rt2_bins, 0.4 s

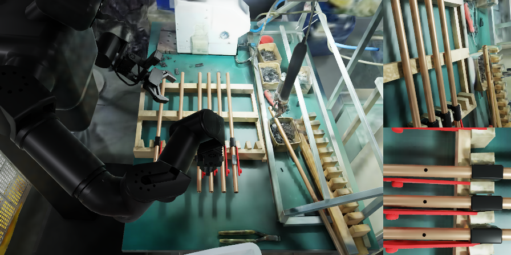R 406 -87 113, -1 14 -99, 100 4 -1, 13. L 262 222 146, 82 -12 -56, -16 -99 -1, 107. Camera 384 -610 1039, -4 60 -80, 100 6 0

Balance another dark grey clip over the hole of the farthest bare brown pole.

0 153 160 125 128 128 128 237 128 128 128 128 128 128 0
